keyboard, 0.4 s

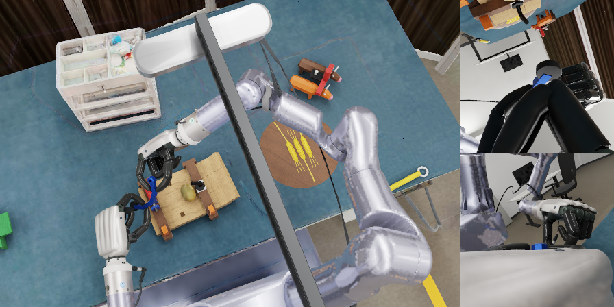R -165 1026 302, -22 13 -97, -84 47 25, 17, tips -12 99 109, -31 110 139, -31 74 86, -43 74 67, -58 71 57. L -188 1075 281, 78 16 60, -52 -37 77, 8, tips 17 99 109, 42 104 136, 34 77 77, 47 83 63, 62 81 51. Camera 1262, 0 94 35, 100 0 0

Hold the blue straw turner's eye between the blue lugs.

R> w1 x17 thumb 1 1 -3 index 1 -4 -2 L> d1 x8
